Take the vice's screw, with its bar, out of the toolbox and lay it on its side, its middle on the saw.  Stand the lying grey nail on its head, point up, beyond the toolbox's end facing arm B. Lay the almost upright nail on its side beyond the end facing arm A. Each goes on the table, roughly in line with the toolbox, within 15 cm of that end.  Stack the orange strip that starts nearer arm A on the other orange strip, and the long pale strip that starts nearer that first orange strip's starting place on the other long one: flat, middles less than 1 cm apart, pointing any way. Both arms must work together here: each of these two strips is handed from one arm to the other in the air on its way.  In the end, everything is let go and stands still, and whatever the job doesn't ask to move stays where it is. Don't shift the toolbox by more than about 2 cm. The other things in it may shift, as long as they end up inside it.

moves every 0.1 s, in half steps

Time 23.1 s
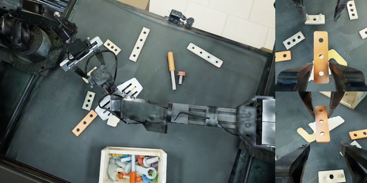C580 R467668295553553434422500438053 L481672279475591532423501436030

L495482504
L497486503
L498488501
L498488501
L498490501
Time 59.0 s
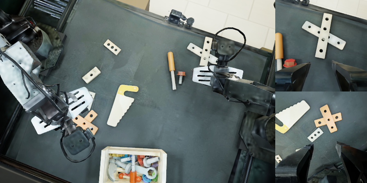C580 R457647259504600492414499448040 L564677300505588547400503505042

R546498462497512499500 L498486471495482498500
R544502463498512501500 L499486468495482498500
R550504456498516501500 L499484467494480496500
R561508450498520501500 L498482458494474496500
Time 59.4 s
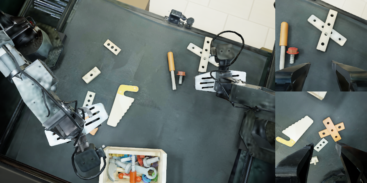C580 R465648251503600491409499459039 L563675295501589545401506492042

R545504467500512500500 L500488470497482497500
R545508467499512498491 L499488468495482498500
R549514459497516499491 L498484465494478496500
R558520454497520499495 L498482458494474496500
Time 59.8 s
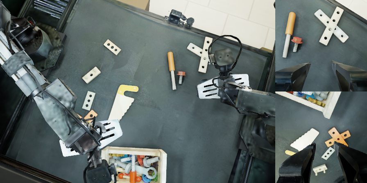C580 R473652243502600491405499469032 L563672289497590543403508478042

R542510470498514501500 L498488471497482497500
R542514470498512501500 L498488471494482496500
R548520462497516499500 L499486467494478496500
R554530455497518499500 L498482458494476496500
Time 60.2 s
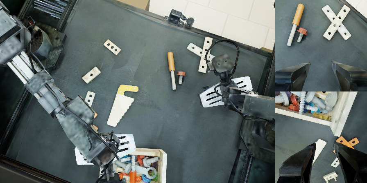C580 R481657236501600491402499480031 L563669284494592540407509465042

R539516471497512499500 L495486470495482498500
R539518471497512499492 L497488469494482496500
R547522464496516499492 L498486465494478496500
R552530460496520499495 L493480458494474496500
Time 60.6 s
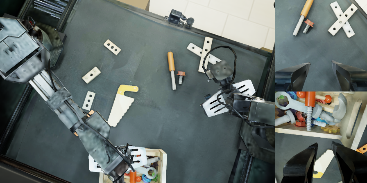C580 R488664229500600491400499492024 L564667278492593536413511453042

R537514474496512499500 L494484470495482498500
R537512474497512499500 L492478465495476498500
R541514466497514499500 L489472451492466496500
R530506477497510499500 L486464437490458497500
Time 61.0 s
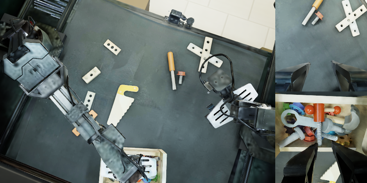C580 R494671223499600491400499501024 L564664271490595531423512437042

R516492492 L487464435490458495500
R508480499 L489464434490460495500
R507478502 L490464436490460495500
R505478502 L489462434490458495505
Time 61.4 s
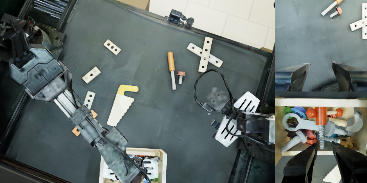C580 R495671222499600491400499503024 L563658260487597522443511419043

R506480504 L487462435490458495505
R505480502 L489462434489458493500
R505480502 L489462434489458493500
R502482499 L488462432488458496500
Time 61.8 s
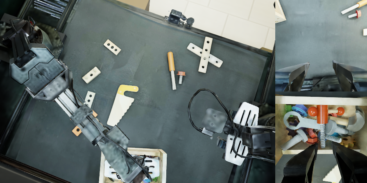C580 R496671223498600491400499502024 L563652249487598513467508406046

R499482498 L490466436488462496500
R499486498 L490476455492474496500
R499494498 L490480461494478496500
L489480464494478496500
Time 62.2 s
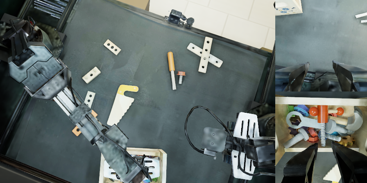C580 R496669222499599490400499502024 L562649242489599507484505401046

L492480465492478496500
L491484469493482498500
L492488477496490499500
L491490480497490499500
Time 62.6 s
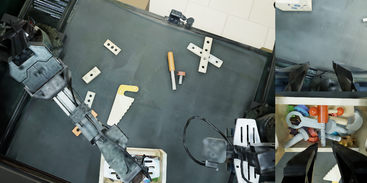C580 R496669222499599490400499502024 L562647238490599503494503400046

L491488480497490499500
L490488478496490499500
L493490479496490499500
L493488479496488499500
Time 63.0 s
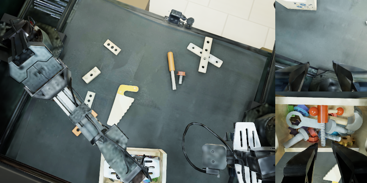C580 R496669222499599490400499502024 L562645235491600502500502400046

L491492482497492499500
L491494488
L493496492
L493494492
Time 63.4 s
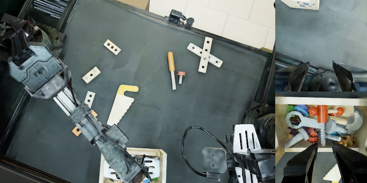C580 R496669222499599490400499502024 L562645234491600501502501400046

L493494492
L494496494
L494498496
L497498497
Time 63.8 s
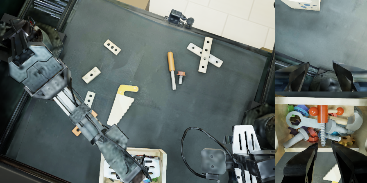C580 R496669222499599490400499502024 L561645234491600501502501400046

hold
hold
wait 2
R501518502
R501538504501500502500
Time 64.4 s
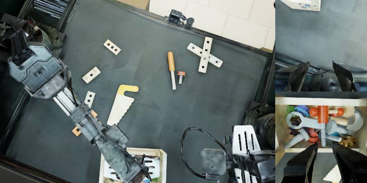C580 R496670222500599489400500502024 L561644234491600500502501400046

R502550506
R500552506503500503500
R500550506
R498550507506500504500
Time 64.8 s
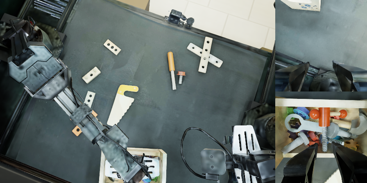C580 R497674222501599488400501502024 L561644234491600500502501400046

R499552509506500504500
R497556510506500504500
R497548510504500505500
R497540510504500505500
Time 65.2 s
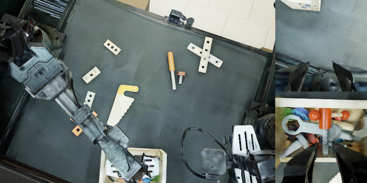C580 R497677222501599488400501501024 L561644234491600500502501400047

R497534510506500504494
R497532510506500504493
R497532510506500504500
R497532510506500504500
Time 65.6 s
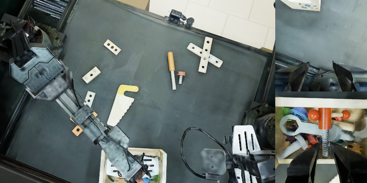C580 R497679222500599489400500502018 L561644234491600500502501400047

R499524509
R500514506
R501508504501500502482
R501502502501500502482
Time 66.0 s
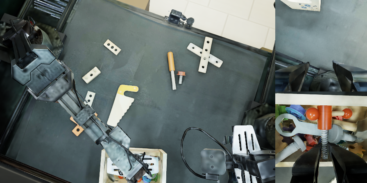C580 R496681223499600490400499502009 L561644234491600500502501400047

R500502500500500500491
R500502500500500500491
R500502500500500500491
R500500500494500500491
R500500500487500500491
R502498499483500500491
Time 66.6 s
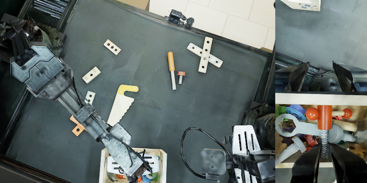C580 R496681223498599486400498502009 L561644234491600500502501400047

R502496499483498500491
R499490498481498500491
R499486498480498499491
R500480500487498498491
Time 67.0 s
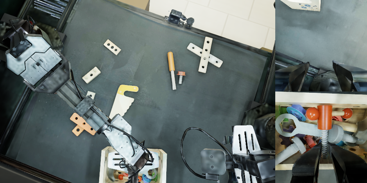C580 R497682223498597476400498501009 L561644234491600500502501400047

R499472498493500498491
R501462497
R501454497
R501432497
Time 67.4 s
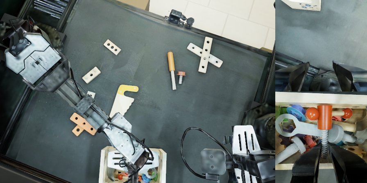C580 R496681223496597476400496502009 L561644234491600500502501400047

R505412496
R511380500496502495491
R515360507496502495491
R526386531495510498491
